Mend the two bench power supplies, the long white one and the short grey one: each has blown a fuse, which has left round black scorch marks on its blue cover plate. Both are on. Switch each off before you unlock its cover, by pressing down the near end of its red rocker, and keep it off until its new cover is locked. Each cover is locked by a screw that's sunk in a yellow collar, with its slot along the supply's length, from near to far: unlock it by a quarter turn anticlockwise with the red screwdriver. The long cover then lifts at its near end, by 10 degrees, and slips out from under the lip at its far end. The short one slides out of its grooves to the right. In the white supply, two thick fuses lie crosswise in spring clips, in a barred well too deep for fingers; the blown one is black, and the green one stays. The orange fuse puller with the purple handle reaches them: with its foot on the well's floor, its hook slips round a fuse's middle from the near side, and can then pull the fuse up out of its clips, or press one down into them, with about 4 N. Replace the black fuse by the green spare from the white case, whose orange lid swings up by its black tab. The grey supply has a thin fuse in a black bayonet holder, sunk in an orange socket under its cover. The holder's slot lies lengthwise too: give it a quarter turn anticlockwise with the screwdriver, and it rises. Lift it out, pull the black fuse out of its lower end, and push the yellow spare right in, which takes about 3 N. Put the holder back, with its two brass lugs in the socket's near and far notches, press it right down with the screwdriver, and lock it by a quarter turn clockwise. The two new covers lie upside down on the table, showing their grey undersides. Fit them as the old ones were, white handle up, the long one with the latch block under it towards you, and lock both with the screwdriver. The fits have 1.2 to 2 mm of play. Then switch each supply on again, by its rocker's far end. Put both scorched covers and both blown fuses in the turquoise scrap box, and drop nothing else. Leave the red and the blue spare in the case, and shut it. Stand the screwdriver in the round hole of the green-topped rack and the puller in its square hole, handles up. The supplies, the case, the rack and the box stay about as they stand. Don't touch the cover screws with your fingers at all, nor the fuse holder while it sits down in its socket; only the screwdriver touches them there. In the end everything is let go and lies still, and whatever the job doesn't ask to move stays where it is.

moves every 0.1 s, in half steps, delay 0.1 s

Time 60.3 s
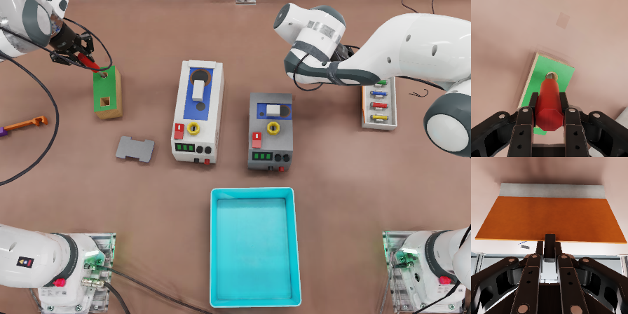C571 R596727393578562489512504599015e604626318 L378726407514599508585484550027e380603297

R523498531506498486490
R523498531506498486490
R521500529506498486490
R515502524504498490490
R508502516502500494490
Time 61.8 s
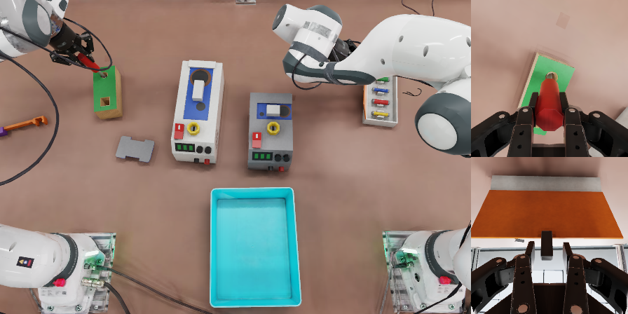C571 R599726398582557491511500599039e603630319 L378726407514599508585484550027e380603297

R498504492
R498504492
R498502492
R498502492
R498502492
R498500494
R498500494
R498498496
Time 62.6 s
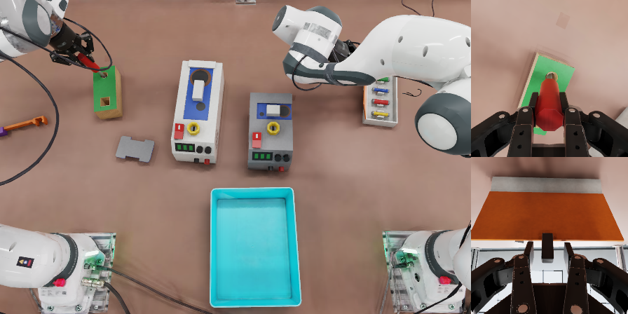C571 R599727397582557491511500599039e603630319 L378726407514599508585484550027e380603297

R498498496
R498498496
R498498496
R498498496
R498498496
R500498496
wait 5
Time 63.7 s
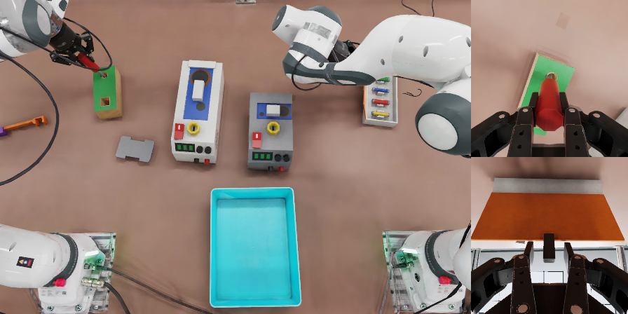C571 R598727397581557491511500599039e603629319 L378726407514599508585484550027e380603297

hold
hold
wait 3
R488490504 L500496500
R476482505 L500490500
R452464501504504506500 L498480498
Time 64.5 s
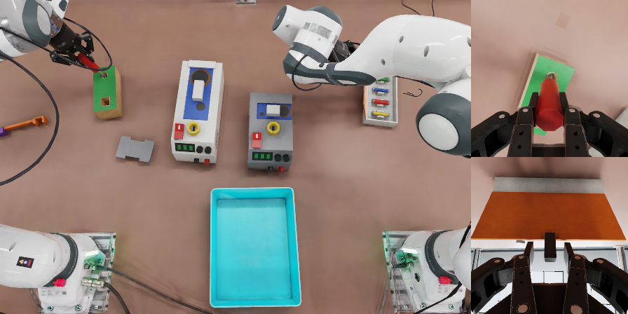C571 R598726397581557491511500599039e603629319 L378726407514599508585484550027e380603297

R430448496508508510500 L498468498
R436450494508508508500 L498466498
R442448482516512514500 L498452496
R453454471521518523500 L500440494
R461458461525524529500 L500430494
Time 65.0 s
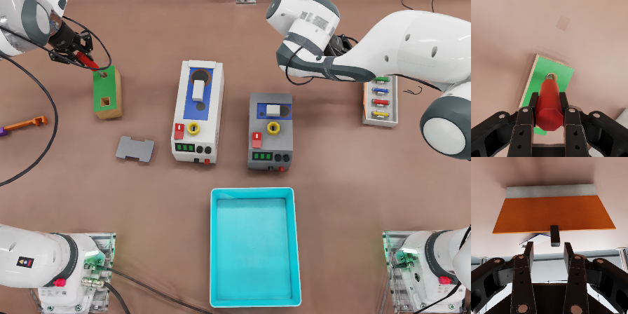C571 R588719395575566490518494598039e604624315 L378723407513599509585485550027e380602296

R469458455527526533500 L500424492
R475460451527526535500 L502424490
R479462449527528537500 L502426488
R480462447527528537500 L502414488
R480464447525530537500 L504400488
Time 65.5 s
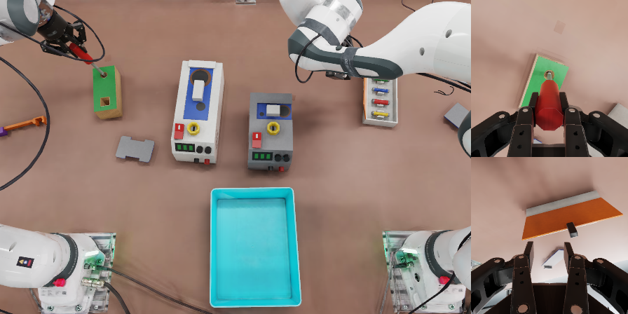C571 R581711387555583491538484591039e611612306 L377713408513599509585484550027e379600291

R487474460517520525500 L506418488
R487476462515520524500 L512412484
R483478463515522526500 L517410478498504500490
R483484473511518522500 L517424478
R487480474511518520500 L541436467498508500490
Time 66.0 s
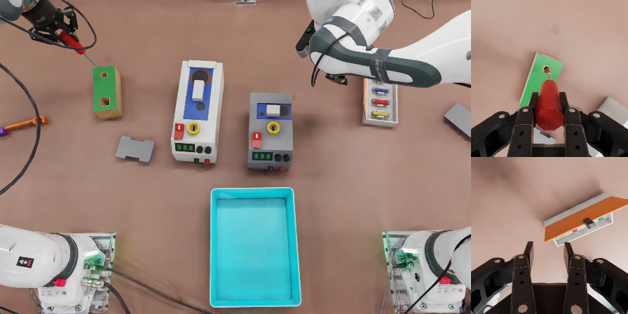C571 R577707380538592494555483582039e619603294 L377699407512599510585485550027e378598286

R485476474511518522500 L565450454496512500490
R481476473511520524500 L582460442496514502490
R481472471511520524500 L592468433496516502490
R483470471509522524500 L594472425498518502490
R483470471509522524500 L590474421498518502490
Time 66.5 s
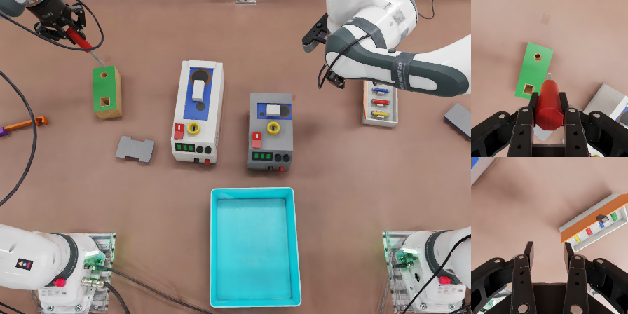C571 R574703375525597495567487573039e624599286 L388694403511599508589487544027e378596281

R487478480507516518500 L564478434498514502490
R487478482507514518500 L562478434498514502490
R485476480507516520500 L564478432496514502490
R481474477507520524500 L574478428496516502490
R486476484505514518500 L560480438496512502490
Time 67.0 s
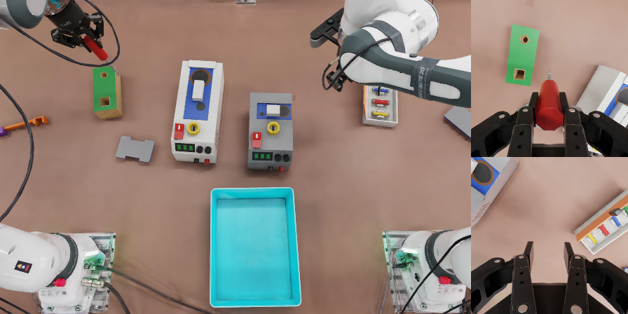C571 R571699369509600497578495562039e628595277 L403691393509599507593489535027e379594274

R490478488506512514500 L562478438498512502490
R490480490506510512500 L564478434498514504490
R488482492506510512500 L574476428498516504490
R490484496504506508500 L558478438498514502490
R494486500504502506500 L560478436496514502490
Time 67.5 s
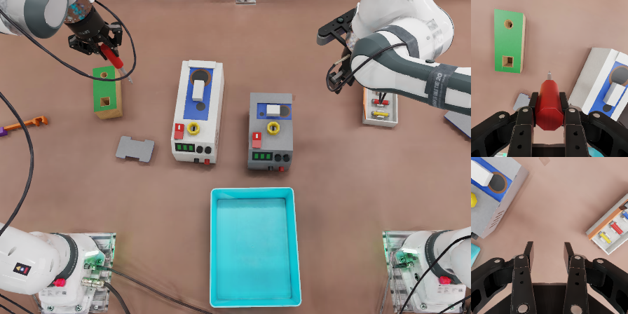C571 R569697366501600499583500556039e631594271 L416689386508600506596491527027e379593269

R496488504 L560478434496514504490
R496490506 L568478430496516504490
R496490508 L556480440498512504490
R496490508 L558480438498512504490
R496492508 L558478436498514504490
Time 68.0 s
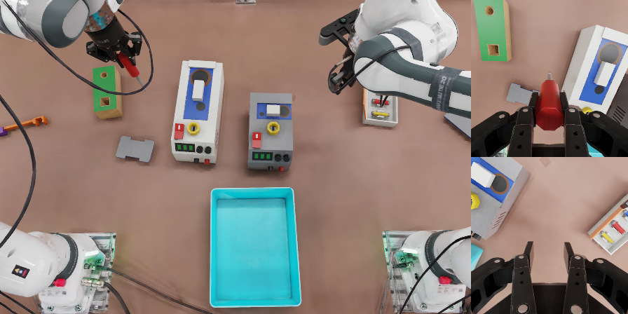C571 R569696366500600500584500555039e632594270 L428688378506600504598493519027e380593266

R496492506 L568478430496516504490
R496494504 L552480439496512504490
R496496504 L554478440496512504490
R496496504 L558476440498514504490
R498498504 L566474436498516504490
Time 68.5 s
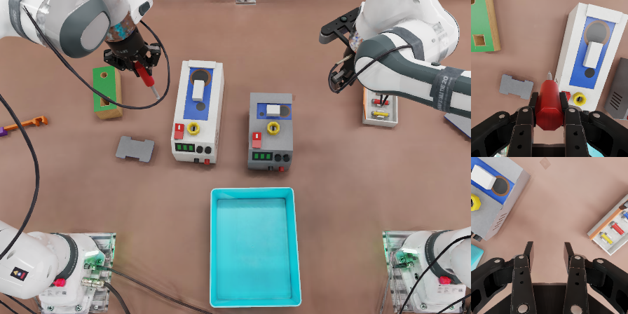C571 R569696366499600500584500555039e632594269 L440686370504600503599495511027e381593264

L552476445498512504490
L556474446496514504490
L558472446496514504490
L568470442496516506490
L555474452496512504490
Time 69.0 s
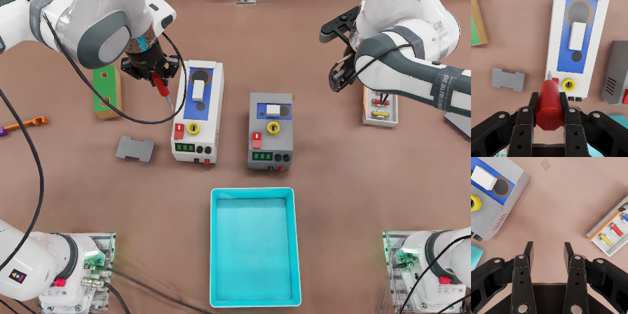C571 R569695367499600501583500556039e632594269 L451685361503600502600497503027e382593263

L559482452496514504490
L557490454496514504490
L559496456496514506490
L549498463496510504490
L535510477494506504490
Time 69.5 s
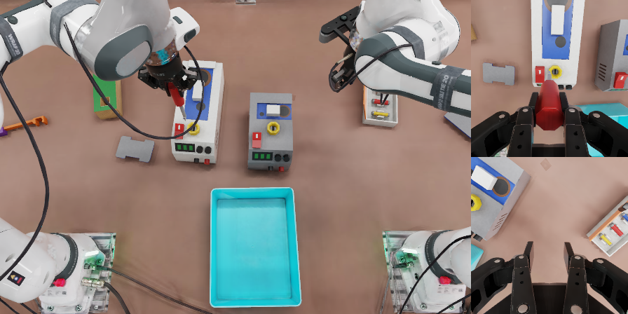C571 R569695367499600500583500556039e632594269 L462684353501600502600499495027e384593262

L520520489494504504490
L512526494496502502490
L512526496
L512524496
L510516494
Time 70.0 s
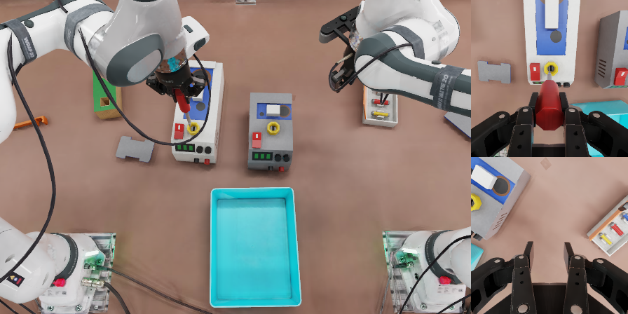C571 R569695367499600500583500556039e632594270 L464688352500600500600500494027e385593264

L508514492
L508514492
L508516492
L508518492
L506514494
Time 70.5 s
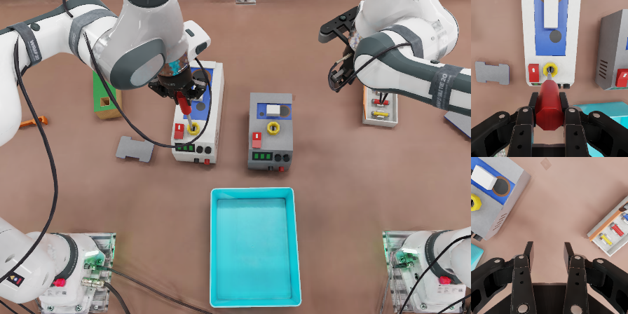C571 R569696367499600500583501556039e632594270 L464691352500600500600500494027e386593265

L506508494
L506504494
L508502494
L508500494
L506500494
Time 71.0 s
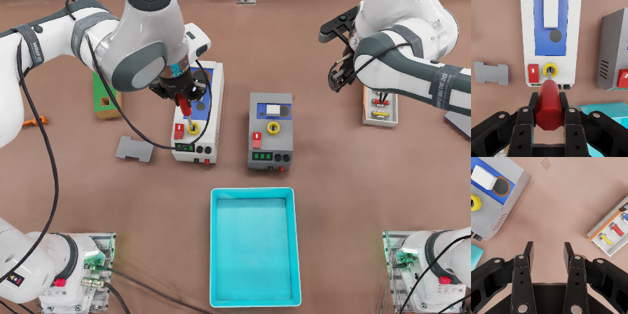C571 R569696367499600500583501556039e632594270 L464692352500600500600500494027e386593265

L504500496
hold
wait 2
L500500500502502500490
L498502502504502500490
L498502502506502500490
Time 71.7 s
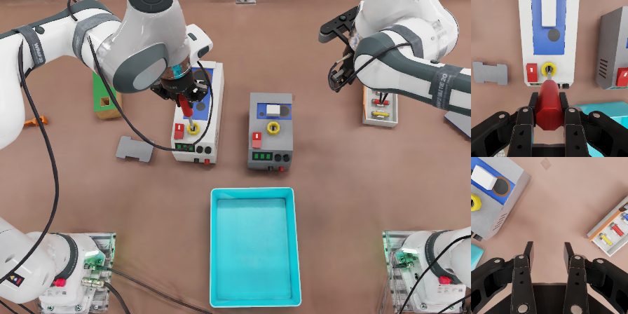C571 R569696367499600500583501556039e632594270 L465692352500600501600500493027e386593265

L496502500508500498490
L496500498506500498490
L492496496
L490492494
L490490494
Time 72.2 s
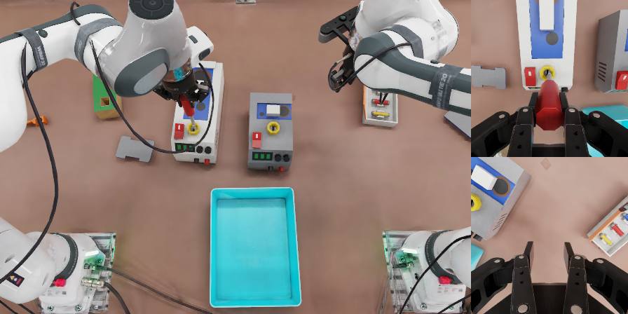C571 R569696367499600500583501556039e632594270 L465693352501600503600499493027e386593264

L492492494
L492496496
L494502498
L498508500
L498512500
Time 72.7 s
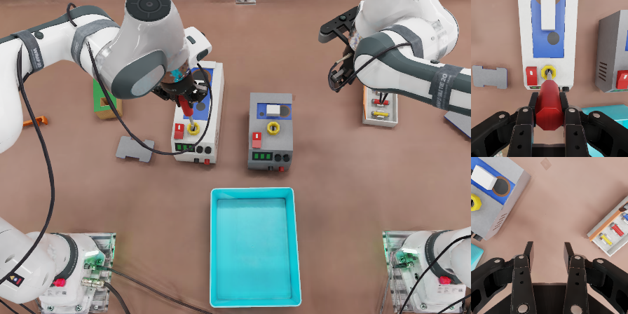C571 R569696367499600500583501556039e632594270 L465693352501600504600499493027e385593263

L500514500
L500514500
L500514500
L500512500
L500512500
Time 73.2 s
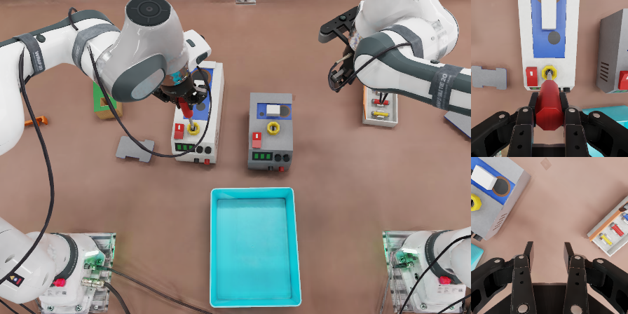C571 R569696367499600500583501556039e632594270 L464695352501600504600499493027e385593263

L502508502
L502506502
L502504502
L502504502
L502504502
L502504502
L502504502
L502502502
L502502502
L502502502
L502502502
L502502502
L502502502
L502502502
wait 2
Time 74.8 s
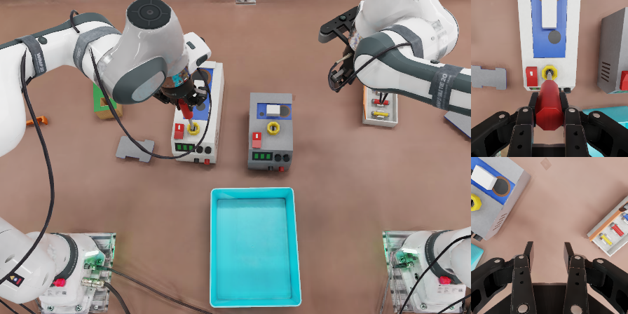C571 R569696367499600500583501556039e632594270 L464696351501600504600499493027e386593264

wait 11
L500506500
L500512500
L500518500
L500518500
L500520502
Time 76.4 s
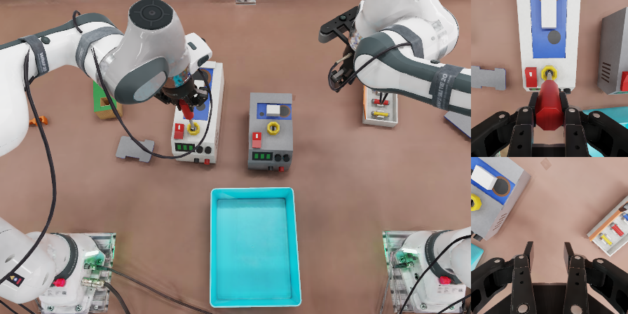C571 R569695367499600500583501556039e632594270 L465697352501600504600499493027e386593264

L500520500
L498514498
L498514498
L498514498
L498514498
L498514498
L498514498
L498514496
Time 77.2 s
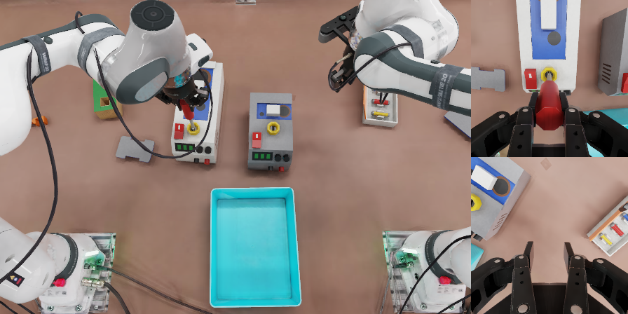C571 R569695367499600500583501556039e632594270 L465698352501600504600499493027e387593265

L498514496
L498514496
L498512494500486500490
L498508494500470500490
L498508494500460500490
L498508494498454500490
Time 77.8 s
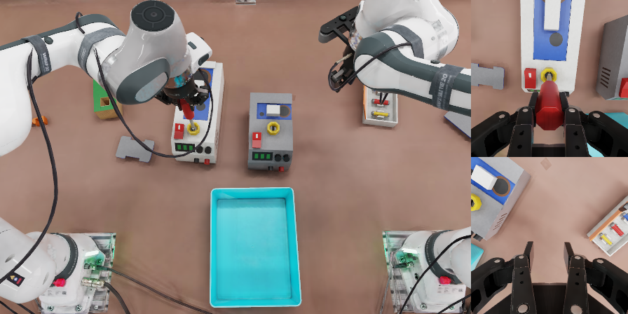C571 R569695367499600500583501556039e632594270 L465698352501600505600499502027e387593265

L498508494498452500490
L498508494498452500490
L498508492498452500490
L498508492496452500490
L500508492496452500490
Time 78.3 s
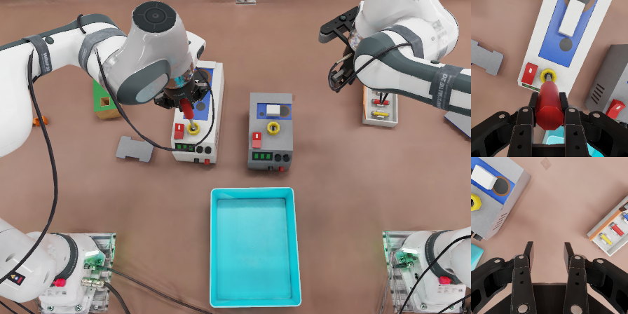C571 R569696367499600500583501556039e632594270 L464698353500600506595498532027e387593265

L500508492496452500490
L502508492496450500490
L502508492496450502490
L504508492496450502490
L504508494496452502490
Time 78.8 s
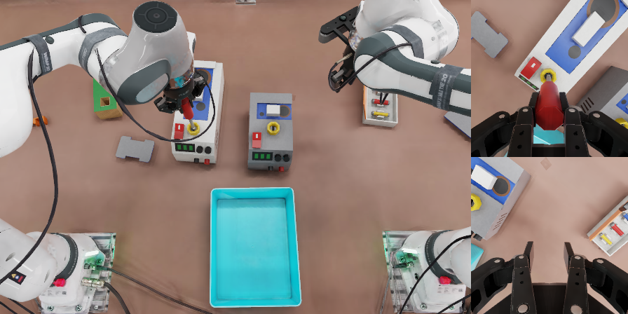C571 R569695367499600500583501556039e632594270 L464698352498600506577497564027e387594265

L504508494494452500490
L504508494494452500490
L504508496494452500490
L506508496494452500490
L506508496494450500490
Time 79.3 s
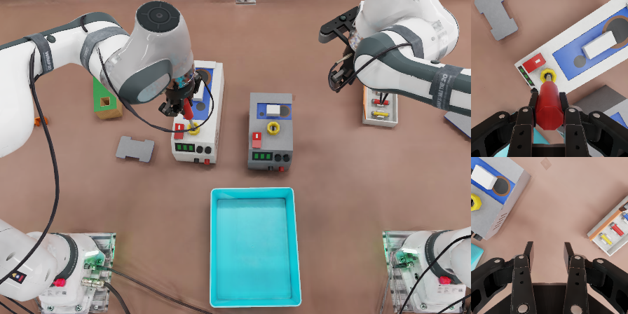C571 R569696367499600500583501556039e632594270 L464698352497600505556497583027e387594265

L506508496494450500490
L506508496494450500490
L506508496494452500490
L506508498494452500490
L506508498494450498490
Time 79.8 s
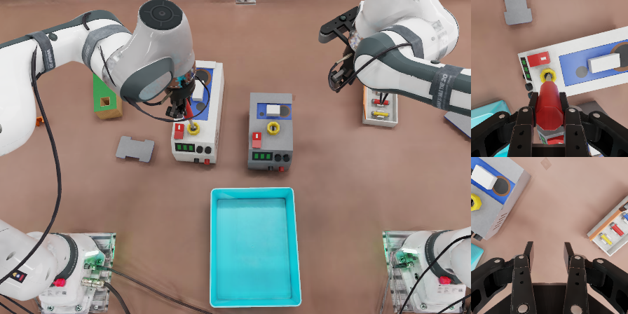C571 R569696367499600500583501556039e632594270 L464698352496600504527497596027e388594266

L506508498494450498490
L506508498494450498490
L506508500494466498490
L506508500494480498490
L506508500494490498490
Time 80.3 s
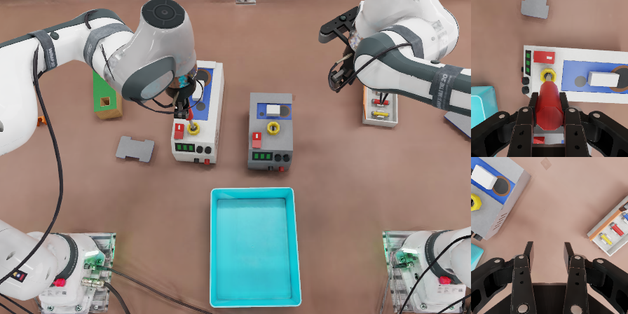C571 R569696367499600500583501556039e632594270 L464698351495600503499497600027e388594266

L506508502494494498490
L506508502494496498490
L506508502494496498490
L506508502494498498490
L506508500494498498490
R516500512 L504504502
R531500525 L504500502494500498490
R555500544 L504492502496504500490
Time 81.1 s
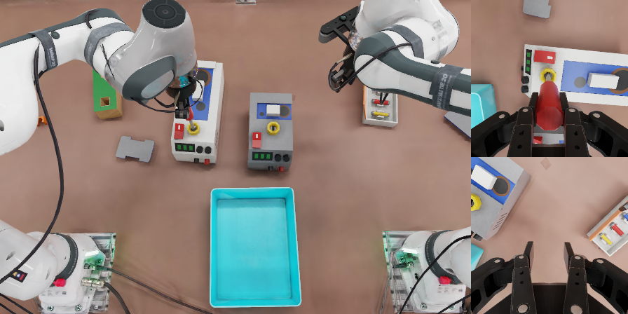C571 R569695367499600500583501555039e632594270 L464698352495600503497497600027e388594267

R572500558 L504486502496506500490
R578502562 L504482502496508500490
R580502568 L504476502496510500490
R578502572 L502468502496510502490
R570502572 L500466500498510502490
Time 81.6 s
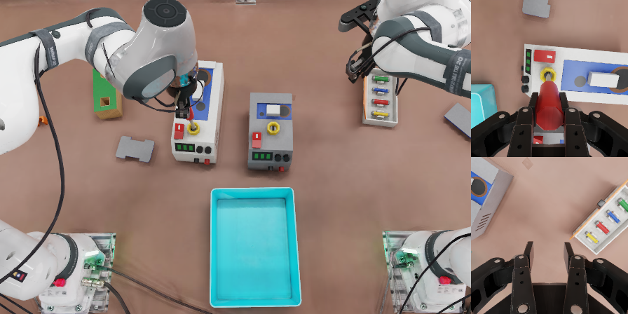C571 R583695375499600500584501554039e634594271 L464697352494600503499497600027e389594267

R570502578 L500454500498510502490
R572506582500494496500 L498446500498510502490
R570508582498494496500 L496442496498510502490
R566512580498494496500 L512434496498520502490
R562512576498494496500 L526432493498532502490
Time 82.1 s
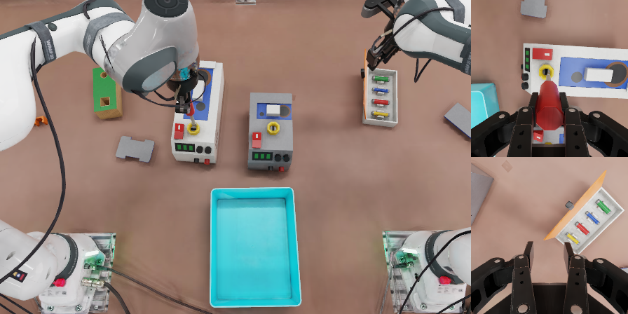C571 R596694384498600501585501553039e635594274 L466692353495600503502497600027e389594267

R542512561498494496500 L542442491498544500490
R527510547498494496500 L556458490496552500490
R513510534496494494500 L562472490496558502490
R507508528496494494500 L568484492494560502490
R507508526496494494500 L572488494496560504490
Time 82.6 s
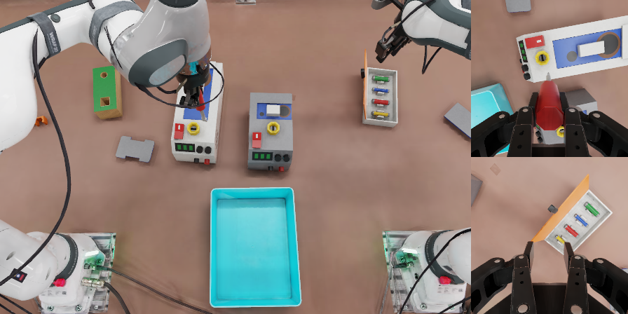C571 R600695389498600501585501553039e634595277 L476685352497600506531495595027e391595269

R507508524496494496500 L572486496496560502490
R505508522498494496500 L572484496496560502490
R506508516 L572482496496560502490
R504504510 L572482496498558504490
L572482496498558504490
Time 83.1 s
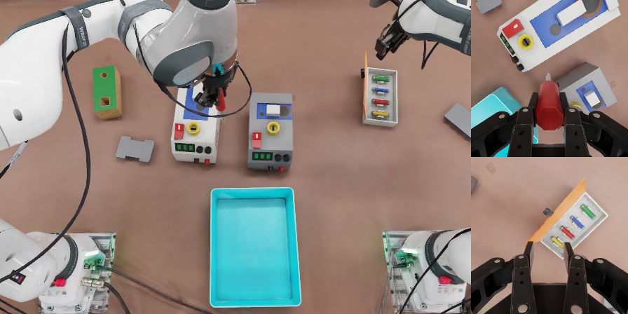C571 R601696392500600500583500555039e634596281 L488685352499600507559495580027e395597274

R500496498 L572482494498560504490
R500494494 L572482494498560504490
R500496494 L570482496498560504490
R502498494 L570482496500560504490
R502498494 L570482496500560504490
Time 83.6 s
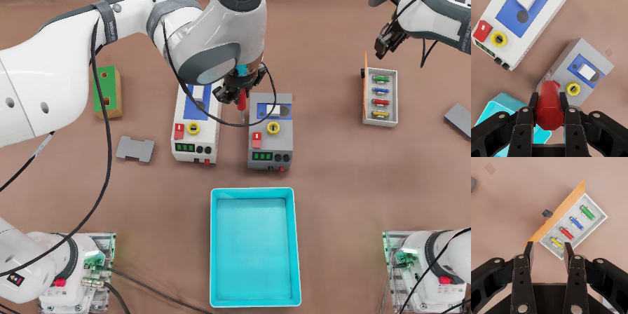C571 R601696393500600500583500556039e633596282 L503684352502600508585494552027e402600281

R502498494 L572482494500560504490
R502498494 L572482494500560504490
R502498494 L572482494500560504490
R502498494 L572492494500560506490
R502498494 L570498494500556506490
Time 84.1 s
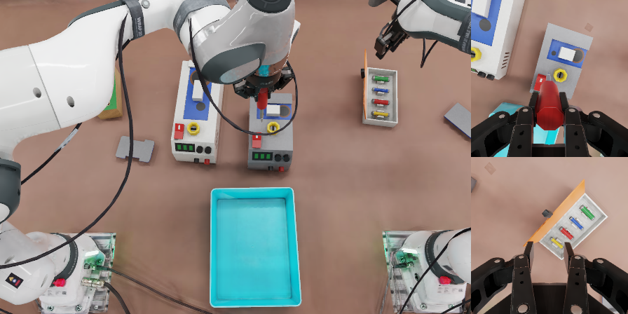C571 R601696393500600500583500556039e633596281 L516683352505599509598493519027e408605287

R502498494 L552500494500544506490
R502500494 L536512493500530504490
R502500494 L518518493498520504490
R500502496 L510520492500516504490
L508516494500514502490
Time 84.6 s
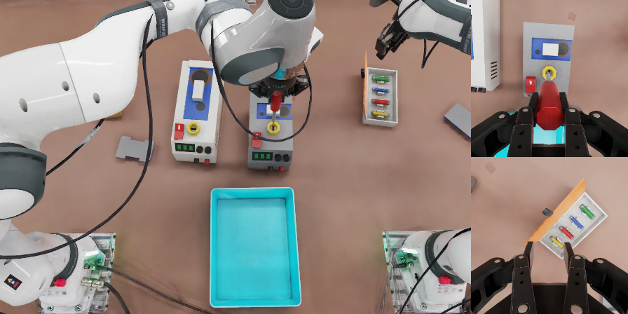C571 R601696392500600500583500556039e634596281 L523687352505600508600495503027e413609291

L510514492500512502490
L506506490500510502490
L504506490502510502490
L504506490502508502490
L502508490502508502490
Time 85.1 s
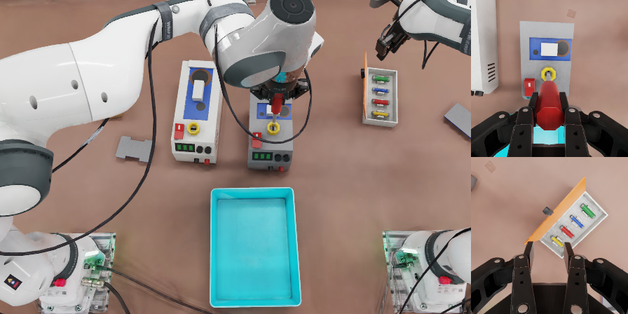C571 R601696391500600500583500556039e634596280 L524691353505600508600495500027e414610293

L500512490502508502490
L500508490502508502490
L498504490502508502490
L498498490502506502490
L498494490502506502490
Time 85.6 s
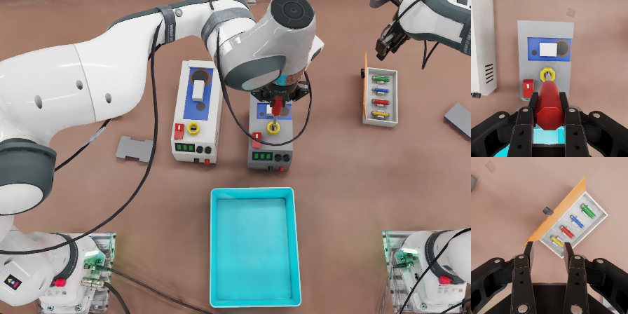C571 R601696392500600500583500556039e634596280 L524693353505600508600495500027e414611293

L498494490502506502490
L498494490502506502490
L496494492502506502490
L496494496
L492494498
L492494502
